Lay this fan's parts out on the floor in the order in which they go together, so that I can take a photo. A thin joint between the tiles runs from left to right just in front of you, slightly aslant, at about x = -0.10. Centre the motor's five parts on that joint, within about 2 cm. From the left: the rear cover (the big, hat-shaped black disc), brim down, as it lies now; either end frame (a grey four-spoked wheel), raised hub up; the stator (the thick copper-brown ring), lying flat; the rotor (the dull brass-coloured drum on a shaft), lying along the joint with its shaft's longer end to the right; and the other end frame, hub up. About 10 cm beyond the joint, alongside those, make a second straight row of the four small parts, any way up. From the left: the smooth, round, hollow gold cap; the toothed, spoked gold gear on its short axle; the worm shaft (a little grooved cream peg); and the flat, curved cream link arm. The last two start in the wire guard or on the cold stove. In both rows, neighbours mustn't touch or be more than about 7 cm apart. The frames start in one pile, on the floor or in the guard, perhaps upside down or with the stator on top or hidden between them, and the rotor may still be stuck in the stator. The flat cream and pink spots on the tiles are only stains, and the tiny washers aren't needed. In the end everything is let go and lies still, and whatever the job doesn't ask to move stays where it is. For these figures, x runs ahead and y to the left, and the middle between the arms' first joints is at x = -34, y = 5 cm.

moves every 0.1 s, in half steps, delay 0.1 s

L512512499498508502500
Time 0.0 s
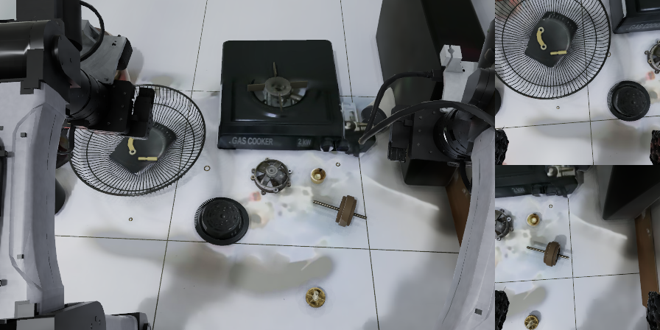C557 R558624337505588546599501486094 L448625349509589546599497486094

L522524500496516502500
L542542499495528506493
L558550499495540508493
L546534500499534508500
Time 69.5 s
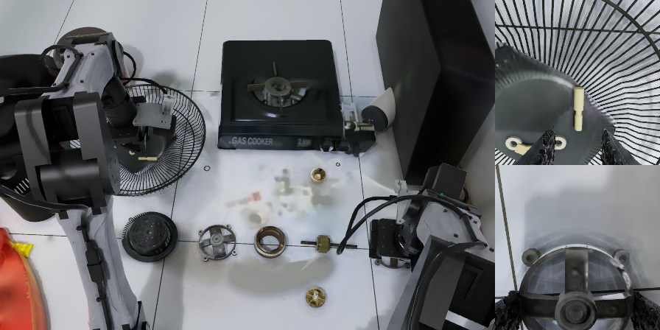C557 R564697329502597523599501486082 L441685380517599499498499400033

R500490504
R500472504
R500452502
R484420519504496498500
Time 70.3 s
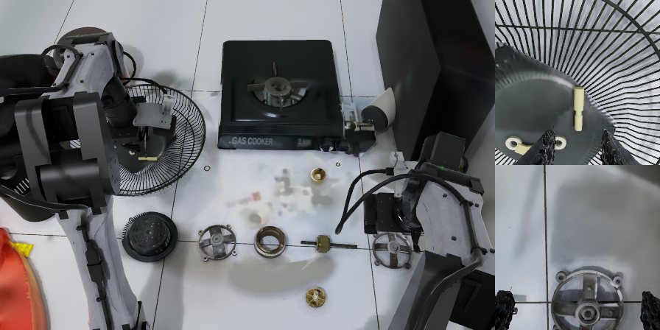C557 R560683339502595530600499494083 L441685380517599499498499400033

R439482541496496502492
R442486549496496500492
R446486555498496498495
R449482560502496498491
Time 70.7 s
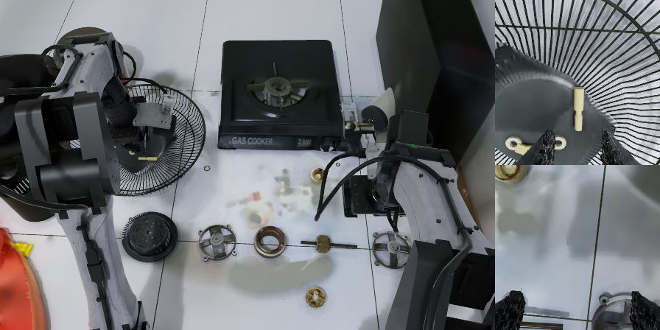C557 R549681346497596529600502503072 L441685380517599499498499400033

R449482562502496498491
R451482562504496496495
R453488564504496496493
R461494557504498496493
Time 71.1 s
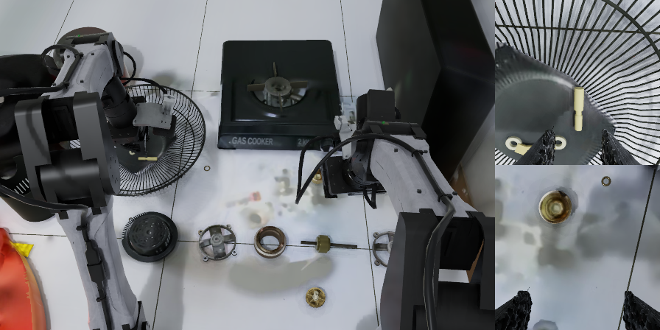C557 R539680356493595530599504511062 L441685380517599499498499400033

R470498553505500494500
R478496548505502494500
R487500541507504493500
R497504536507506493500
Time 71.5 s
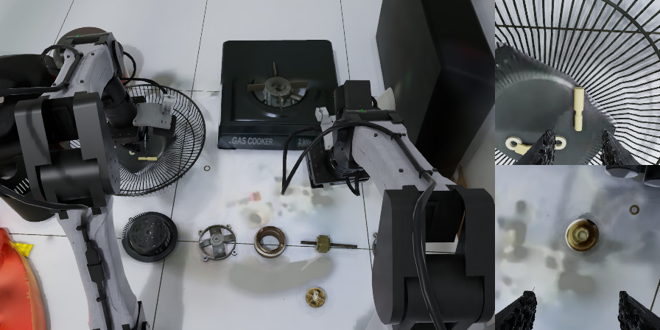C557 R533682361491595529599504515057 L441685380517599499498499400033

R502508530505506494500
R502508526505506494500
R502508524505506494500
R502508524505506494500
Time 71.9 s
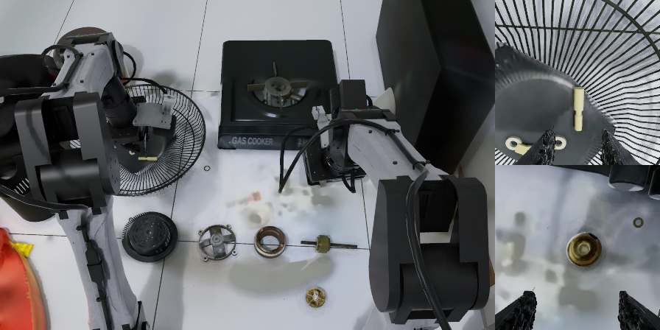C557 R533684364491595530599504516057 L441685380517599499498499400033

R502512520503506494500
R501514516502506494500
R503508512502506494500
R503504510502506494500
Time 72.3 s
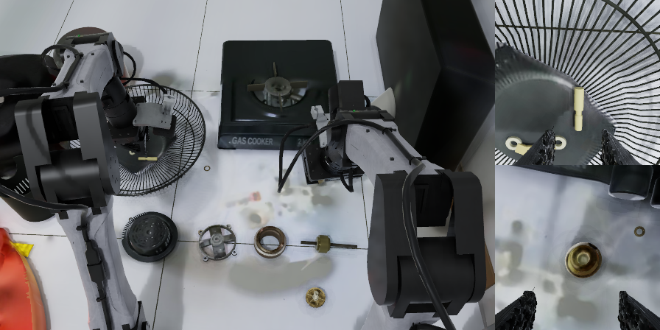C557 R532686366491595531599504516057 L441685380517599499498499400033

R503502508502506494500
R503502508502506494500
R502502506502506494500
R502502506502506494500
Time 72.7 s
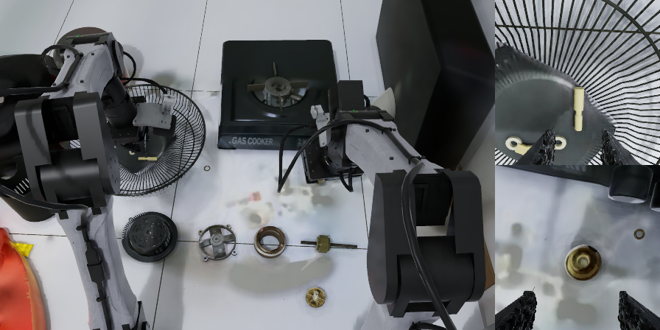C557 R532686366491594532599504516057 L441685380517599499498499400033

R504502506500506494500
R504502504500506494500
R504502504500506494500
R504502504500506494500
R504502504500506494500
R502502504500506494500
R502502504500506494500
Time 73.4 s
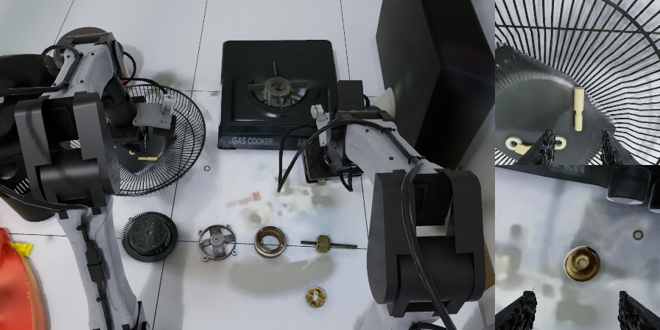C557 R532686367492594532599503515057 L441685380517599499498499400033

R502500504
R502498504
R502498504
R502498504
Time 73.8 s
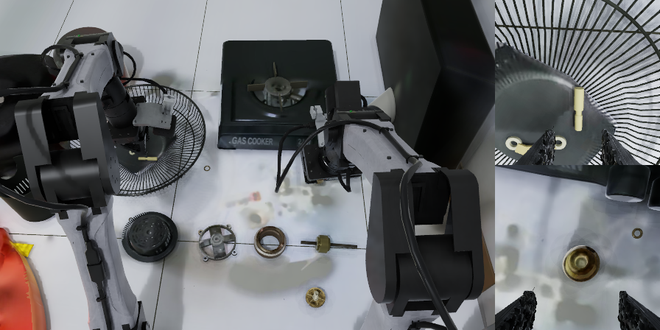C557 R533686366494595531599502514057 L441685380517599499498499400033

R502498504
R501516512
R501530516
R499534518
R499532516
